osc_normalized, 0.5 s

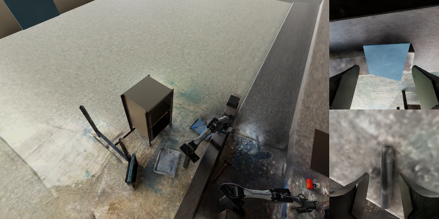R 435 -705 254, 50 -37 -78, -59 -81 -1, 50. L 518 232 307, 5 -17 -98, -98 -19 -1, 87. Camera -626 -111 1971, 40 47 -79, 76 -64 0

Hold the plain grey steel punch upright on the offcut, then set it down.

[-0.001, -0.001, -0.007, 0.000, 0.000, 0.000, -0.15, 0.001, 0.002, 0.002, 0.000, 0.000, 0.000, -1.00]
